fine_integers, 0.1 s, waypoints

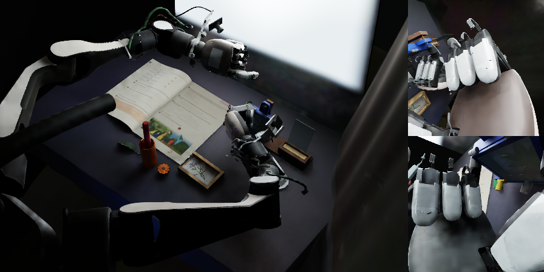R 603 -96 103, 84 -3 -54, -11 -99 -12, 77, tips 18 120 76, 20 18 85, 9 71 10, 26 66 -2, 39 65 -17. L 622 -4 238, 31 -35 -88, -8 -94 34, 88, tips 33 -122 79, 29 -5 84, 25 -66 19, 40 -65 2, 52 -63 -12. Camera -208 -462 1119, 51 36 -79, 58 -82 0
60288,-9619,10337,-27055,2341,-14791,7708,1831,12037,7607,2034,1757,8496,923,7098,995,2574,6561,-221,3899,6535,-1728,62195,-414,23834,27460,-393,4565,8830,3344,-12151,7920,2927,-533,8427,2544,-6619,1878,3952,-6497,212,5227,-6278,-1176

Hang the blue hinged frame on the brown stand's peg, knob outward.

60866,-9612,10232,-27043,2404,-14898,3221,1830,12041,7599,2033,1752,8496,923,7097,994,2575,6561,-221,3902,6537,-1723,62157,-472,23842,27455,-411,4560,9380,3363,-12046,7929,2981,-691,8426,2545,-6619,1879,3952,-6497,212,5226,-6278,-1178
